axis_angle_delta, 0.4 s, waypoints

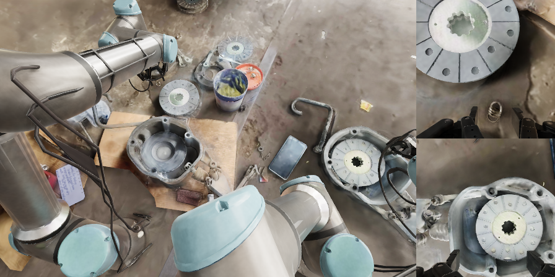R 237 -511 178, 13 -15 -98, 78 63 0, 87. L 639 266 19, -12 -6 -99, -48 88 0, 50. Camera 78 5 744, 37 4 -93, 3 -100 -3

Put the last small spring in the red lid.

right position: 0.0 0.0 0.0; gripper: 8.7
left position: -0.2 0.0 -0.7; rotation: -0.07 1.00 -0.03 0.5; gripper: 1.0
